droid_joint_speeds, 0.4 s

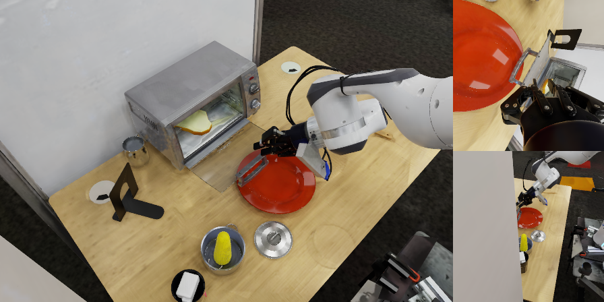R joints 15 12 -22 -129 99 144 -46, 640 6 149, 64 47 -60, 38 48 79, 36. Camera 262 486 902, 46 -42 -78, -67 -74 0

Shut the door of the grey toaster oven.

[-0.16, 0.03, -0.05, -0.23, 0.31, -0.45, 0.12, 0.59]
